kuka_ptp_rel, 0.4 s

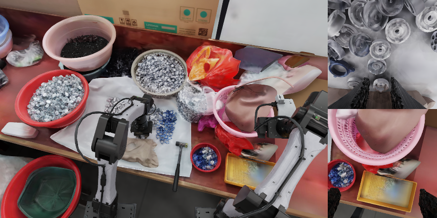R joints -36 85 109 -92 -15 -34, 261 -357 323, 45 0 -89, 2 -100 1, 94. L joints -15 123 89 -64 2 -16, 352 127 15, -15 0 -99, 0 -100 0, 28. Camera -83 5 947, 55 2 -84, 5 -100 0

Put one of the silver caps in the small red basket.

R: GRIP(94.0)
L: GRIP(9.3)
